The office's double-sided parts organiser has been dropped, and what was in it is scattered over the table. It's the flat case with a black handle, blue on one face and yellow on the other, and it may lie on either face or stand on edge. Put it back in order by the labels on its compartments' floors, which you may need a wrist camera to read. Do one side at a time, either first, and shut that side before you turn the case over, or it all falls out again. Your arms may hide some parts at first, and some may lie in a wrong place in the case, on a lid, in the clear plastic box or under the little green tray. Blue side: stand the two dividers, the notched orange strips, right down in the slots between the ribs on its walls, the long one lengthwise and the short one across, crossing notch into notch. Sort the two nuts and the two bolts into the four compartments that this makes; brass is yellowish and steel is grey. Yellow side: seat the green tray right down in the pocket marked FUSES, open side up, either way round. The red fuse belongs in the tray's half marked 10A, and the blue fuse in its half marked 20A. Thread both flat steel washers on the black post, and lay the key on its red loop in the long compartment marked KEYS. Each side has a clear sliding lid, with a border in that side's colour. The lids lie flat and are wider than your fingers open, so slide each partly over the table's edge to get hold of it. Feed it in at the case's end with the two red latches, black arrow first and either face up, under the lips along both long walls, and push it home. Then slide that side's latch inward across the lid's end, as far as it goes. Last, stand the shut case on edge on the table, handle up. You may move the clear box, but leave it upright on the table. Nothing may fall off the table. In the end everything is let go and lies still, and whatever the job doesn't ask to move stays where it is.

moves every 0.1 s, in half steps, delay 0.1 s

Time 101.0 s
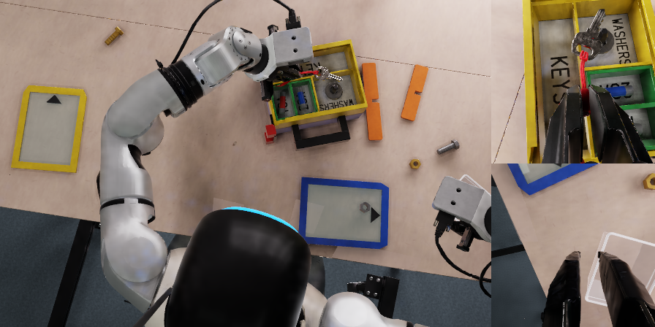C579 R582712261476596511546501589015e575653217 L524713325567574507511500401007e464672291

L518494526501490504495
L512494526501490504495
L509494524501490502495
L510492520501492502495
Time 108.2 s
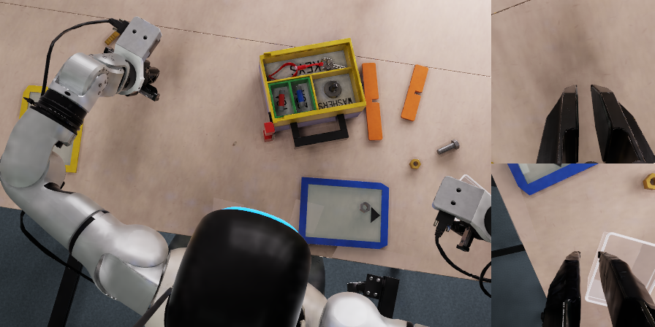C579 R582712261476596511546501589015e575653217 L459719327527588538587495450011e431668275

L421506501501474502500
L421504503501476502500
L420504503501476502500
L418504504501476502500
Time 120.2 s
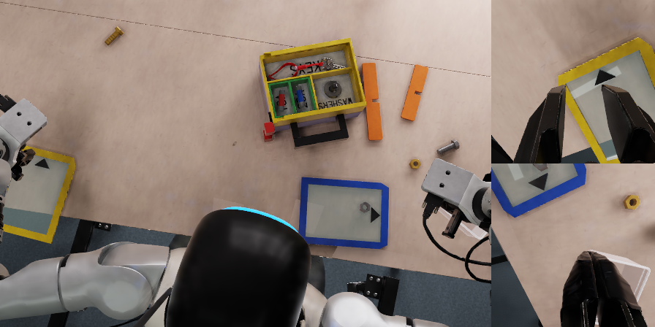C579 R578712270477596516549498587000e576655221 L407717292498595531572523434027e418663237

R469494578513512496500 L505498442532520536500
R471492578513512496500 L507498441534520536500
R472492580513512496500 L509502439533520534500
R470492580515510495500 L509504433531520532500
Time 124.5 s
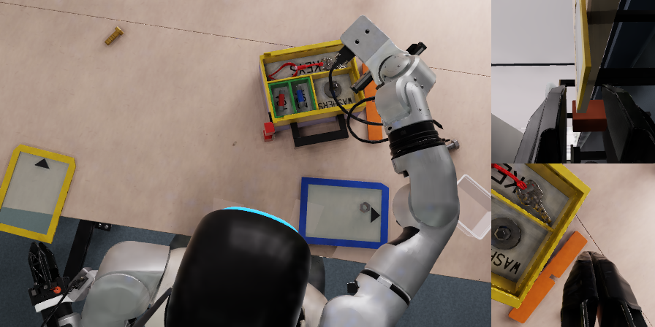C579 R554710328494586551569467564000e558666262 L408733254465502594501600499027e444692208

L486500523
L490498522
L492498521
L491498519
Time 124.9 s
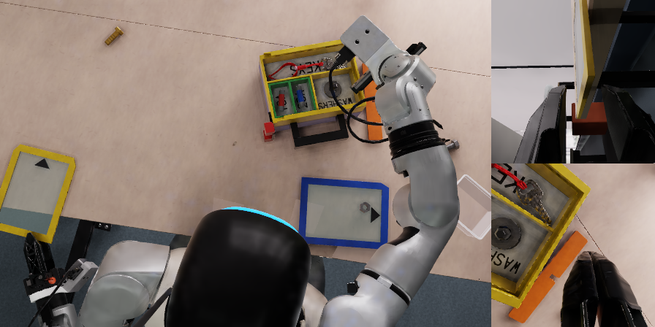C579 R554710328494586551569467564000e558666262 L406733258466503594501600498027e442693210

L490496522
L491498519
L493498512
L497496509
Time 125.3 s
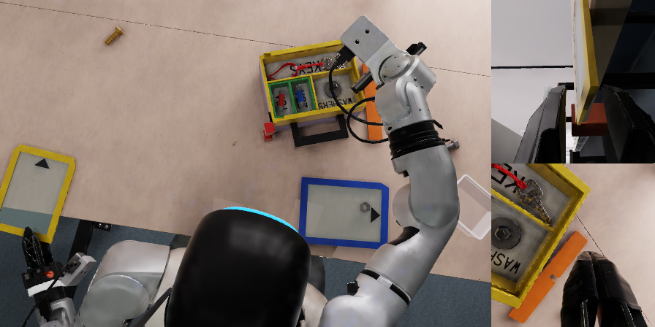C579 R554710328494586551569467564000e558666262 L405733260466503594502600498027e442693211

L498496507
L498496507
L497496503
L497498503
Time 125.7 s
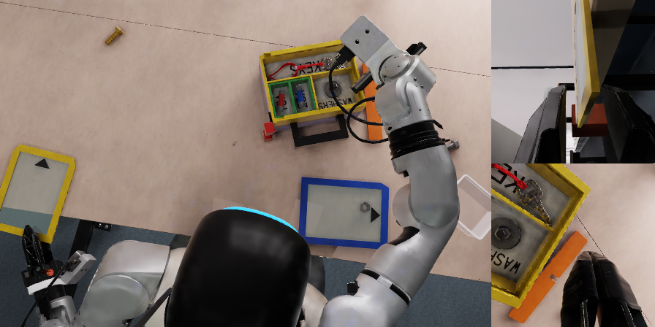C579 R554710328494586551569467564000e558666262 L405733261466502594501600498027e442693211

L497498503
hold
hold
hold
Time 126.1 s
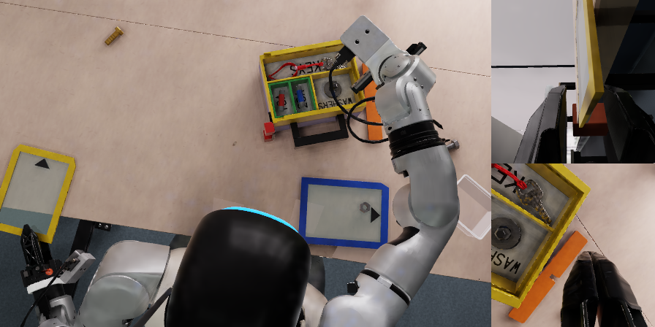C579 R554710328494586551569467564000e558666262 L405733261466502594501600499027e442693211

L501500502500500500473
L500500500500500500473
L500500500502500499486
hold
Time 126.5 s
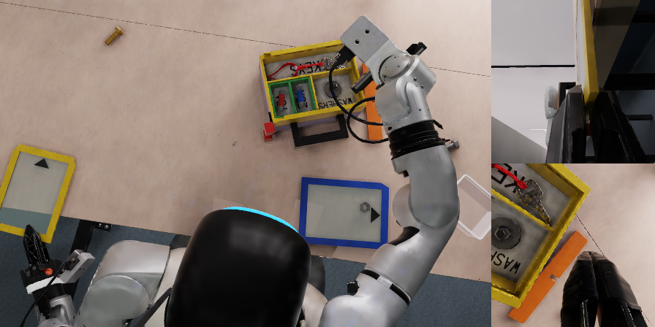C579 R554710328494586551569467564000e558666262 L405733261466502594501600499004e442693211

hold
hold
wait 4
L507474504498504501497
L513448509498508501497
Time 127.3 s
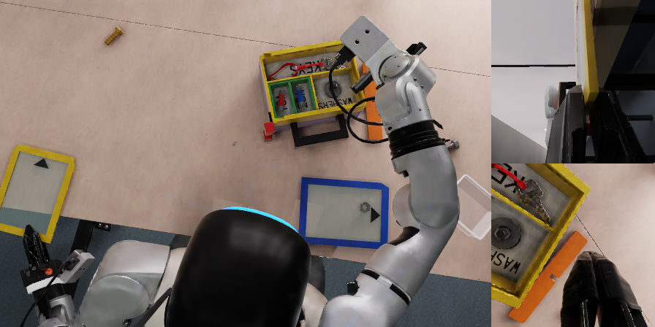C579 R554710328494586551569467564000e558666262 L405732261466502594501600499004e442693211

L531440526498518499497
L541440546504524499497
L552454555502532499497
L557462556499534498497
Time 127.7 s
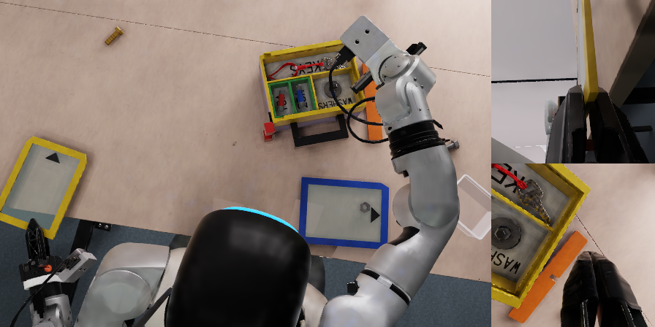C579 R554710328494586551569467564000e558666262 L410725265477506597502600494004e442686205

L562470554498536499497
L568472553498536499497
L570474552499536498497
L569474550499534498497
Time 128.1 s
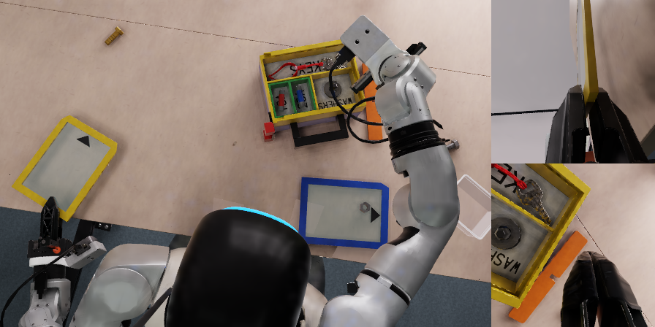C579 R554710328494586551569467564000e558666262 L420721273497510599501600491004e440683205

L571476548502534499497
L571476548504532499497
L573478547504532499497
L573478547506532498497
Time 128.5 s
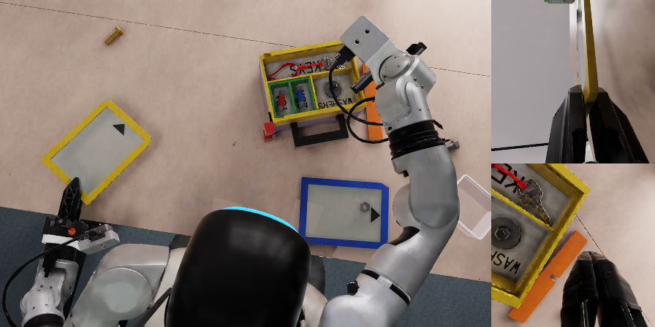C579 R554710328494586551569467564000e558666262 L431718281516511598500599489004e437682207

L575478546506532500497
L574478544506530500497
L574478544506530500497
L573480547506528498497
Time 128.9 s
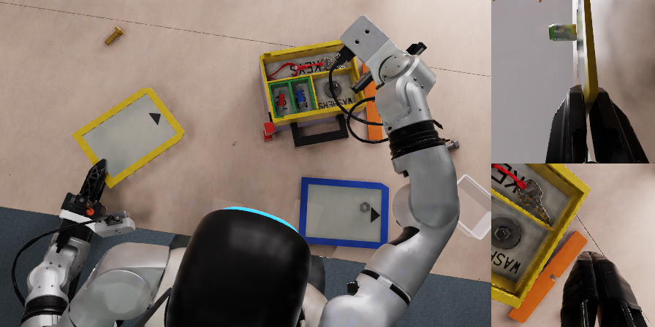C579 R554710328494586551569467564000e558666262 L443716288534511594497599490004e434684211

L573480547506528498497
L572480545508528498497
L572480545507528496497
L572482545507526496497
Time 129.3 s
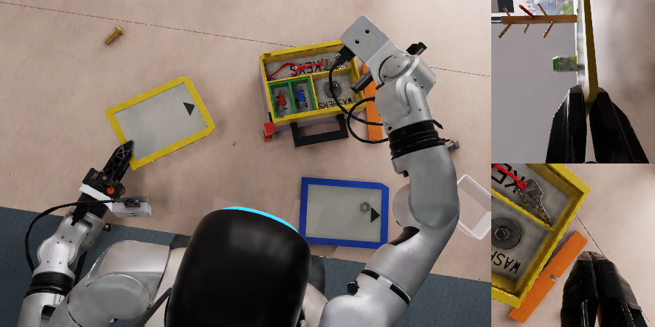C579 R554710328494586551569467564000e558666262 L455715296549510587495600492004e431688218

L549486529505518496497
L544488527505514496497
L542486527505514496497
L547482532507516496497
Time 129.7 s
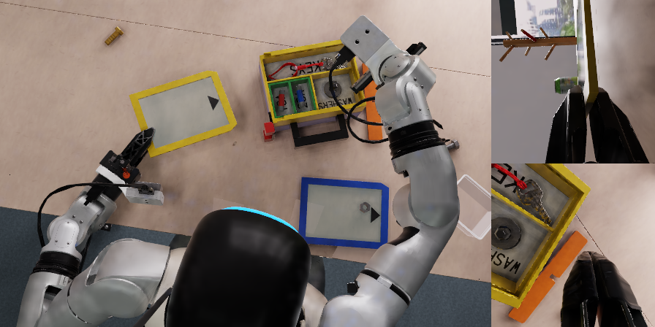C579 R554710328494586551569467564000e558666262 L463715301558510581494600493004e430691224

L531486520505510496497
L526486515505510494497
L526484515506508494497
L529482519506510494497
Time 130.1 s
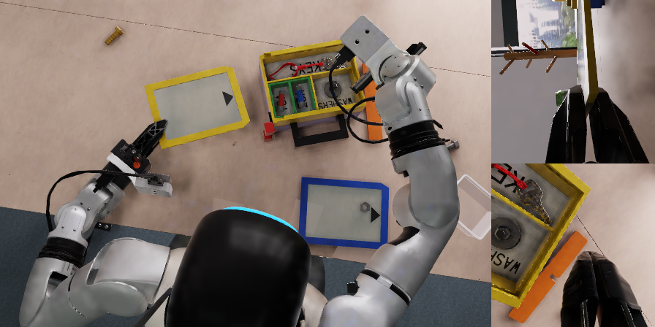C579 R554710328494586551569467564000e558666262 L468715304563509577493600493004e429694229

L526482517507508496497
L523482514505508496497
L521482515507506496497
L521482515507508496497
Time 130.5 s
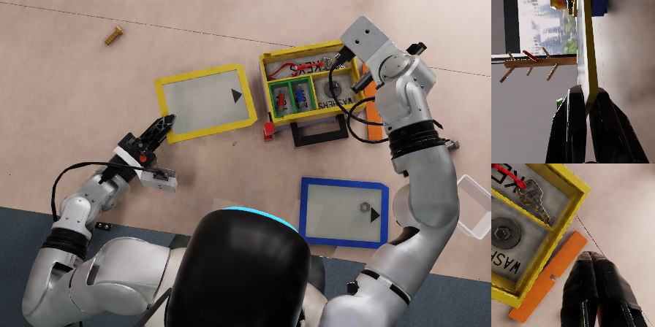C579 R554710328494586551569467564000e558666262 L471715306566509574493600494004e429695232

L521480515507506496497
L516482510507506496497
L512480507506504494497
L510480505506502494497
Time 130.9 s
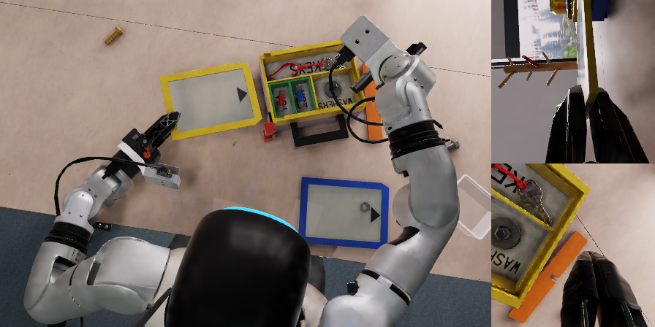C579 R554710328494586551569467564000e558666262 L472715308568509573493600494004e430696234

L508476506508502493497
L509476508509502495497
L509476508509502495497
L508480506507502496497
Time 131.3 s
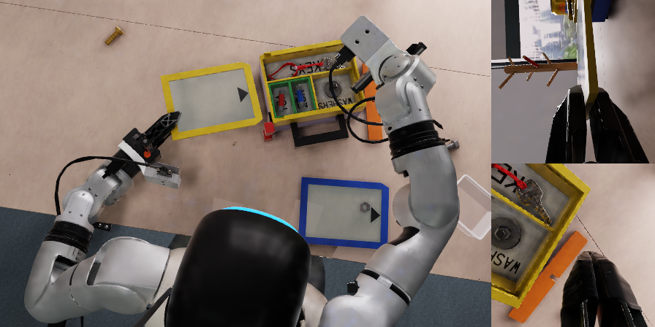C579 R554710328494586551569467564000e558666262 L473715308568508572493600495004e430696235

L503486503
L501492502
L501496502
hold
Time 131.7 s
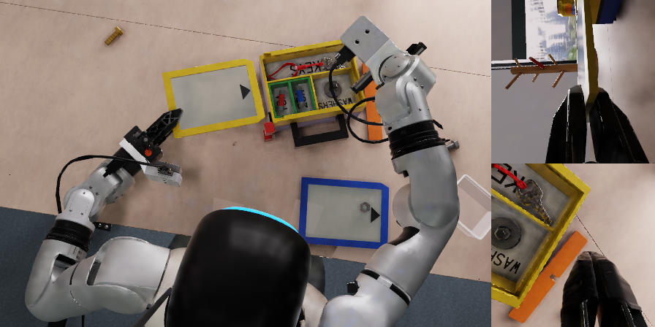C579 R554710328494586551569467564000e558666262 L474713308569505572495600497004e430696235

hold
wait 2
R498524501 L508500506
R498548499 L518500511501504502497
R491554498 L529502512
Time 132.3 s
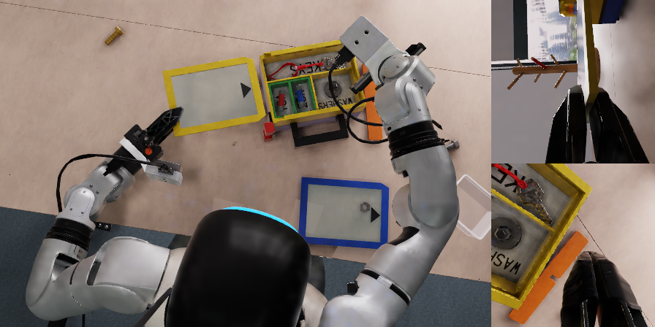C579 R554712328494586551569467565000e557667262 L474712309569504572495600499004e430696236

R485544498 L533508507
R487522500 L526520503
R492512500 L521526500
R494504500 L512524498
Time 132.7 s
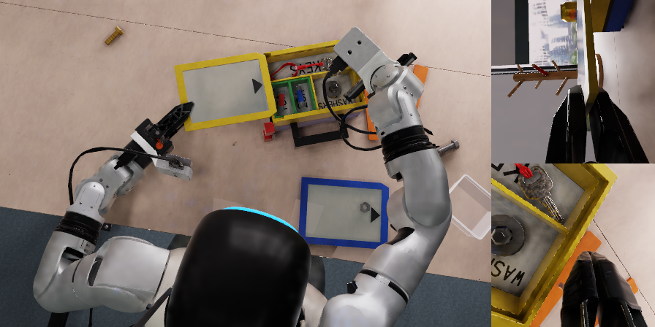C579 R553718328495586551569467564000e557671262 L479712311571504571495600499004e432698238

R496504499 L506518498
R496504499 L521510500
R496504499 L539508503499500498497
R496504499 L552510505
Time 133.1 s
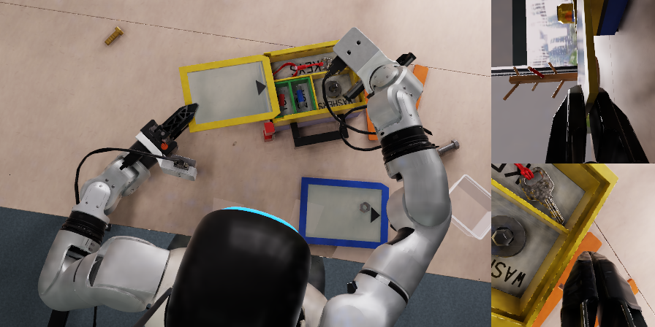C579 R553719328494586551569467564000e557671262 L481714311570504571495600498004e433700239

R496502499 L556510504499502498497
R496502501 L556508504499502498497
R489504497 L559510503499504498497
R484506494495496506500 L561508500
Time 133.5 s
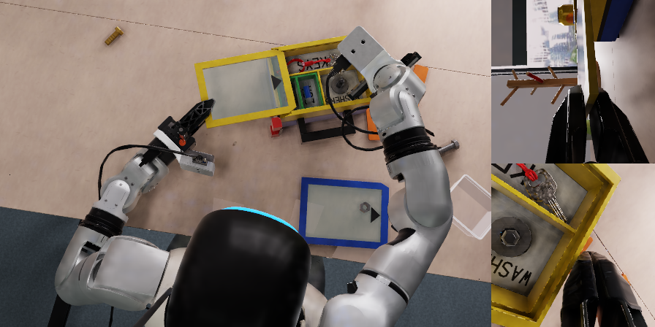C579 R556718329498585553570463561000e557671262 L488715313569503573497600499004e438704241

R475508495494494506500 L560506497499506498497
R469512493494492508500 L558504493499508498497
R469514495494492508500 L543502491499508498497
R479512494495494506500 L533504492
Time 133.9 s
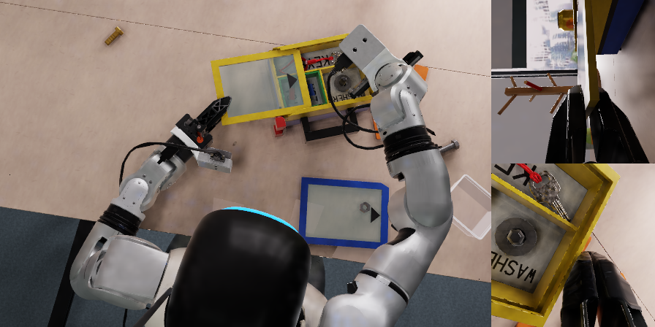C579 R556717329498585553570463561000e557671262 L494716315569502573498600499004e442706242

R484512494495496506500 L533502492499506498497
R486512494497496503500 L536502493499506498497
R486510494 L538502493499506498497
R490510495 L538502493499506498497
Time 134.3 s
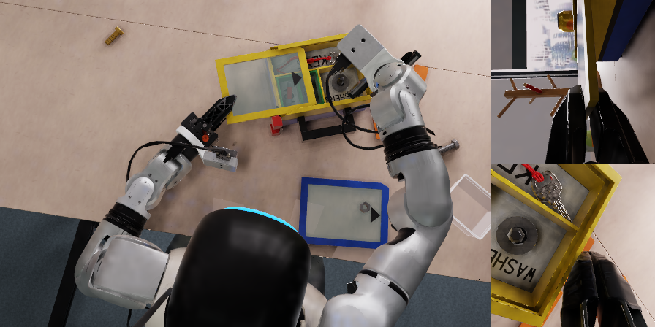C579 R555717329497585553570464562000e557671262 L497716315568502573498600499004e444707243

R492510494 L535500491500506500497
R492510494 L531500491500508500497
R494510495 L526500490498508501497
R494510495 L524500491498508499497
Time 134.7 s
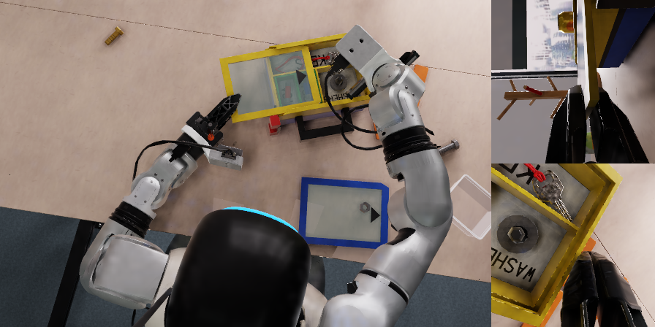C579 R555717329496585553569464563000e557671262 L498716316568502573498600499004e445708244

R494510495 L524500489498508499497
R494510495 L524500489499508498497
R494510495 L524500489499508498497
R494510494 L522500489499506498497
R494510494 L516500491
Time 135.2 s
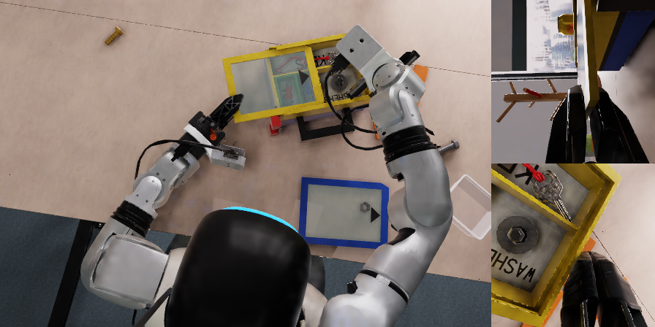C579 R555717329496585553569464562000e557671262 L500716316568502573498600499004e445708244

R492510494 L510500493
R492510494 L506500494
R492510494 L506500494
R492510494 L506500494
R492510494 L505500496
R492510494 L503500497
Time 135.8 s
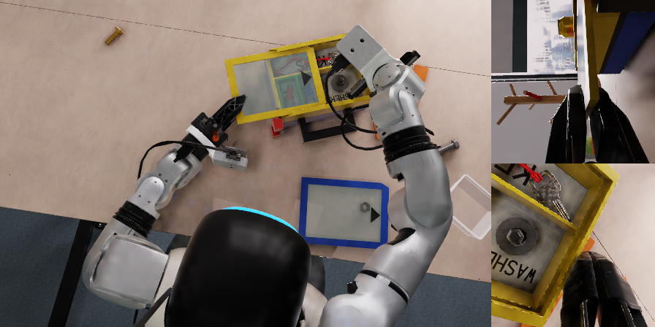C579 R555717329497585553570464562000e557671262 L501716315569502572498600499004e446708244

R492510494
R490510495
R490510495
R492510494
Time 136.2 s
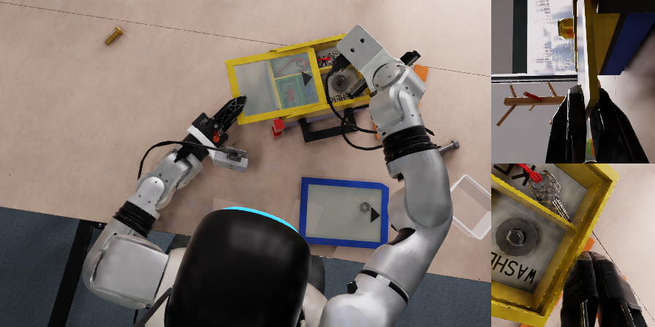C579 R555717329497585553570463562000e557671262 L501716315569502572498600499004e446708244

R490510495495498504500 L502500499500502500517
R490510495 L500500500500500500517
R492508494 L490500507501494502513
R503506495 L476504518499488504500
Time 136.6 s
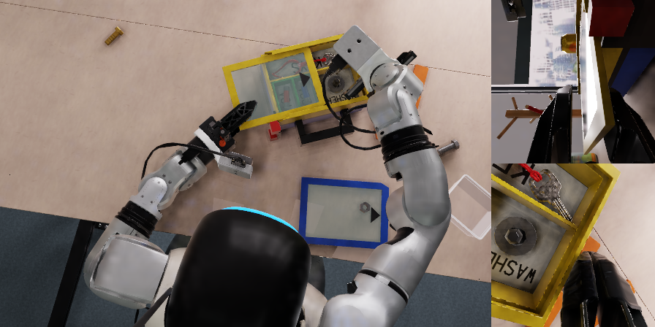C579 R553718328494585552569466564000e557671262 L505715312574500567500600499018e446709244

R510502497 L483506512499492504500
R510502499 L487506506
R510502499 L492506502
R510502499 L496504501
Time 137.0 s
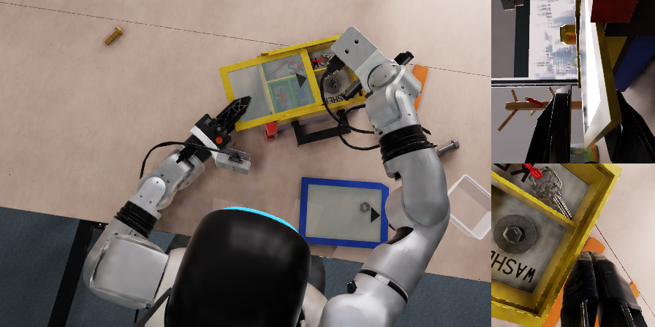C579 R552718328493586551569467564000e556671262 L503715314571501570499600499019e446708244

R508500500
R506500500 L485502486
R504498501 L474504475
R504498501 L478496475
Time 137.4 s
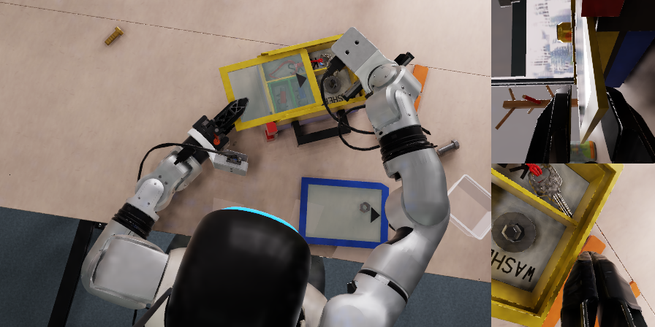C579 R552719328494586551569467564000e557671262 L500717313570503571497600498019e445708243

R504498501 L479490492498504499500
R502498501 L477492499494506502500
R502498501 L477498501493506504500
R502498501 L485498507493504504500
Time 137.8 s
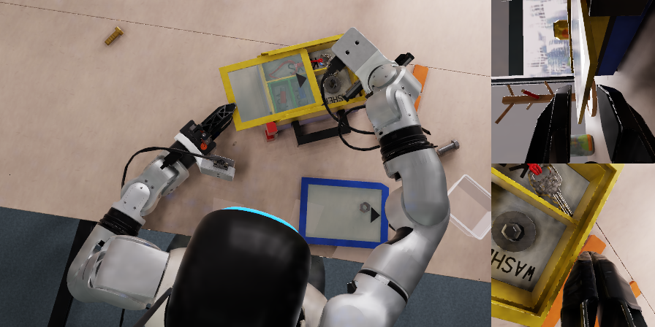C579 R553719328494586551569467564000e557671262 L496717311571506570495600496019e441706241

L491498511493504504500
L492498515493504504500
L490498516493504504500
L488500516493502504500
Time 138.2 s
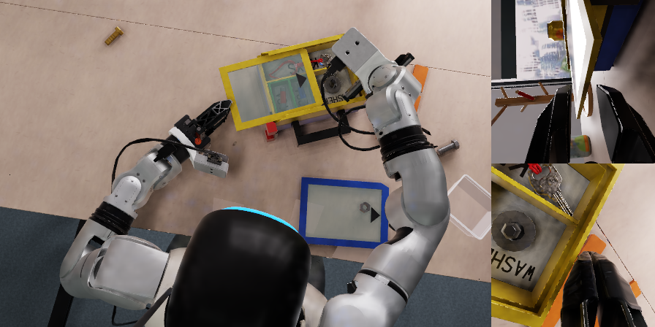C579 R553719328494586550569467564000e557671262 L494717313573511567492599493019e439704244

L490500516493502504500
L491500511494502502500
L494498508
L497498503
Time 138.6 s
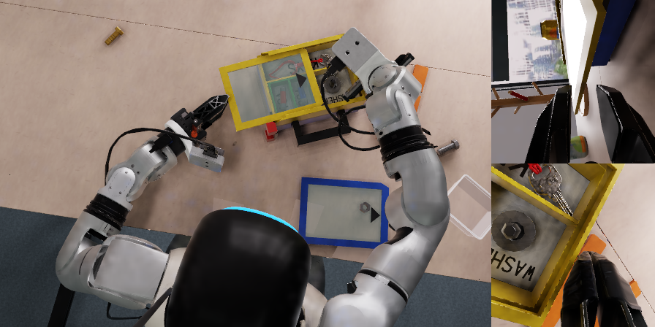C579 R553719328494586550569467564000e557671262 L493717315574516566489599489019e437703246

L499498502
L499496502
L499498502
L499498502
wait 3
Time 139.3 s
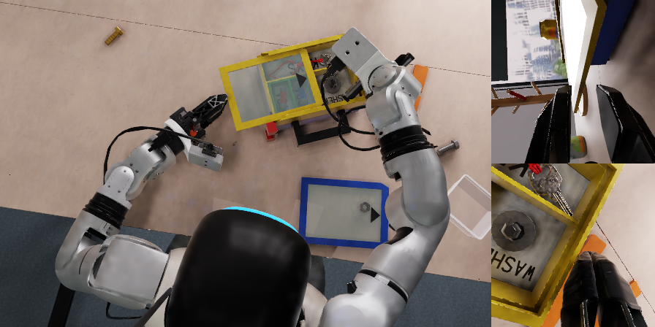C579 R553719328494586550569467564000e557671262 L492717315574516566489599488019e437703246

L503498503500500500481
L506500505500500500481
L505500503500500500492
L504504501
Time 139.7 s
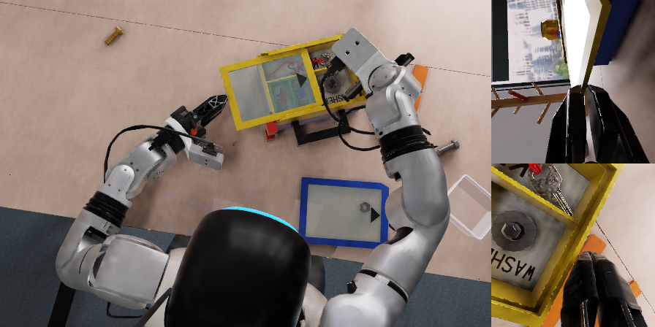C579 R553719328494586550569467564000e557671262 L493717315574515565489599489004e438703247

L521502502
L537502505
L548502508
L550502508
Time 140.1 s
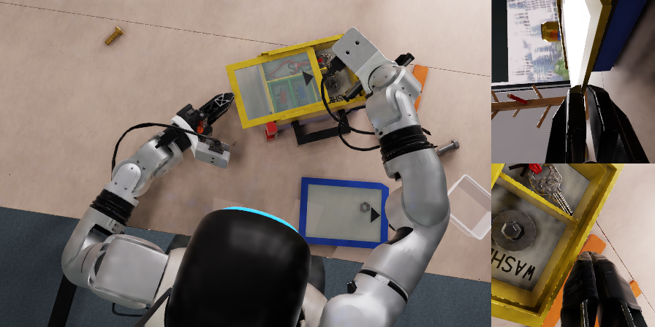C579 R553719328494586550569467564000e557671262 L496717316574515566490599489004e440705248

L552502507
L552502507
L550500506
L545500503
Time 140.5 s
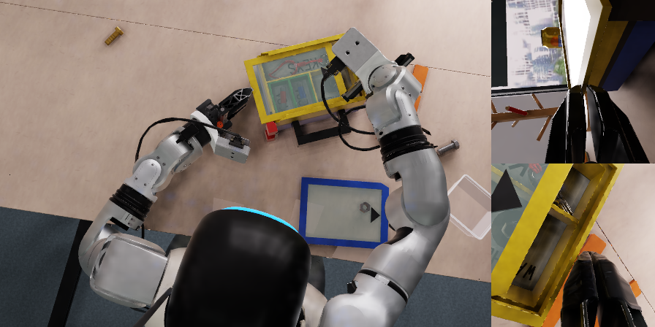C579 R553719328494586550569467564000e557671262 L504717319574515566490599488004e445707251

L538500501
L527500498
L524500497
L525500499
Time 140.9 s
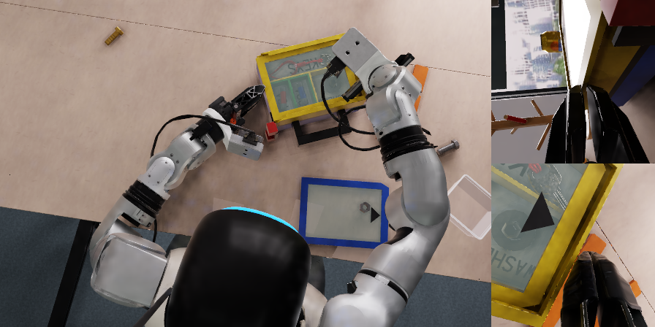C579 R553719328494586550569467564000e557671262 L509717320573516566489599488004e449708253

L527500500
L529500498
R495502497 L530498495
R493502498 L530498495
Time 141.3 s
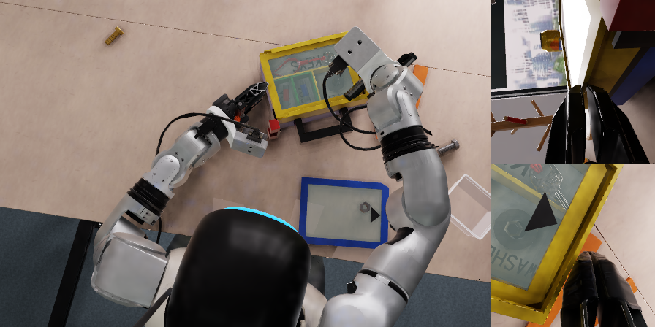C579 R554719328496586551570466563000e557671262 L510717321572516567489599489004e450709254

R491502498 L527498494
R489504499 L524498491500506500497
R491502498 L522498489500506500497
R491502498 L521498487500506500497
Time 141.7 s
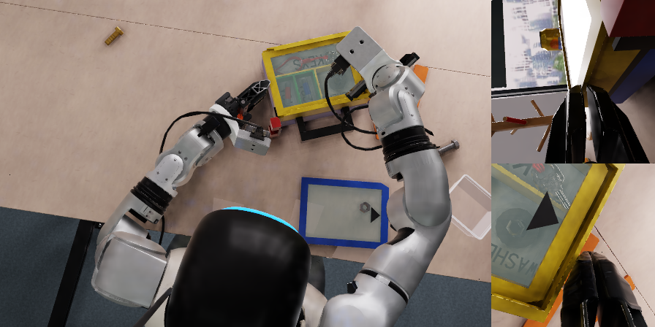C579 R555718328496586552570465562000e557671262 L511717322571516568489599489004e451709255

R491502498 L521498487500506500497
R491502498 L523498487500508500497
R491502498 L523498487500508500497
R493502498 L521498487500508500497
R491502498 L521498487502508499497
R491502498 L521498487502506499497
R491502498 L521498487500508500497
R491502498 L523498487500508500497
R491502498 L521498487500508500497
R491502498 L514498492500508500514
R491502498 L507498496500508500506
R493502498 L503498497500508500500
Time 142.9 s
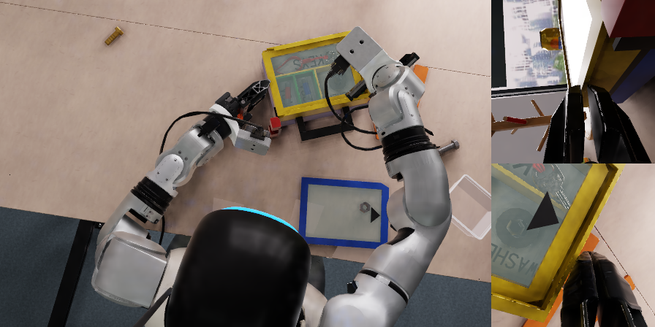C579 R555718328496586551570465563000e557671262 L511717322572516568489599489009e451709255

R493502498 L505500496
R494502500 L499496496
R494504500 L494494495
R496504499 L490494495
